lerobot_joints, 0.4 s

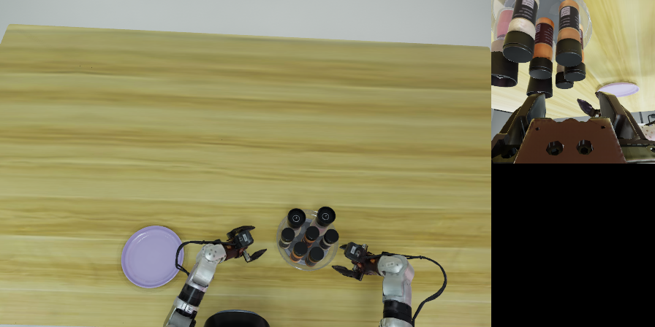R joints -10 -77 12 19 36 3 77, 253 -264 199, 29 63 -72, -90 43 1, 51. L joints -17 5 -20 0 11 33 -45, 308 -45 134, 44 -77 -46, 87 50 0, 65. Camera 21 -2 1218, 44 0 -90, 5 -100 2
{"right_j1.pos": -9.8, "right_j2.pos": -77.4, "right_j3.pos": 12.2, "right_j4.pos": 19.1, "right_j5.pos": 35.7, "right_j6.pos": 3.1, "right_j7.pos": 77.1, "right_grip.pos": 65, "left_j1.pos": -17.1, "left_j2.pos": 5.4, "left_j3.pos": -19.5, "left_j4.pos": 0.3, "left_j5.pos": 10.5, "left_j6.pos": 32.8, "left_j7.pos": -44.6, "left_grip.pos": 82}

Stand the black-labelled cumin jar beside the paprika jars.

{"right_j1.pos": -9.1, "right_j2.pos": -77.7, "right_j3.pos": 11.3, "right_j4.pos": 18.7, "right_j5.pos": 36.5, "right_j6.pos": 3.5, "right_j7.pos": 76.9, "right_grip.pos": 65, "left_j1.pos": -17.1, "left_j2.pos": 5.4, "left_j3.pos": -19.5, "left_j4.pos": 0.3, "left_j5.pos": 10.5, "left_j6.pos": 32.8, "left_j7.pos": -44.6, "left_grip.pos": 83}
